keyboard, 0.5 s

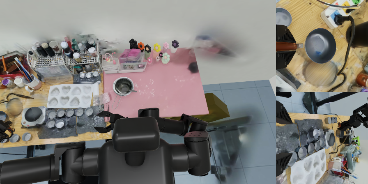R -237 1054 240, -88 46 12, 13 0 99, 67. L -797 1110 226, -37 89 28, 61 0 79, 19. Camera 1160, 0 93 38, 100 0 0

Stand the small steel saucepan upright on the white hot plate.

L> d75 r44 w11 x19
